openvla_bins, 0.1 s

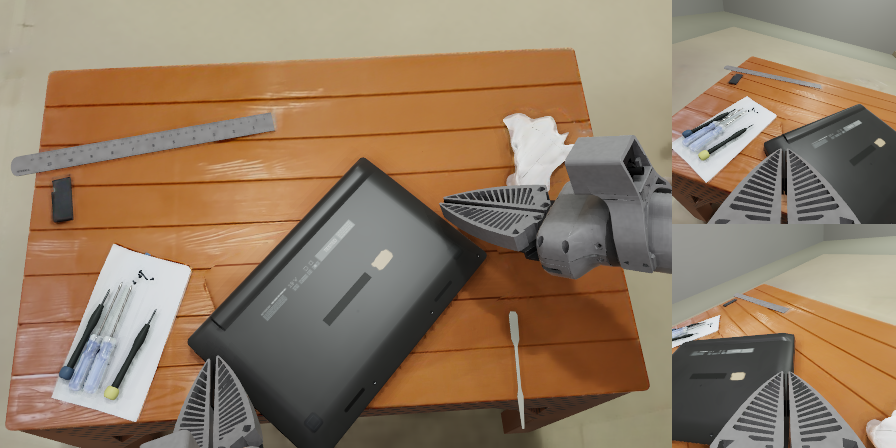R 133 -18 676, -74 -12 66, 55 -67 49, 3. L -118 148 595, -16 -50 85, 94 -34 -3, 3. Camera 675, 3 -36 -93

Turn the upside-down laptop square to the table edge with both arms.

129 126 131 126 127 127 7 127 130 127 129 125 124 8
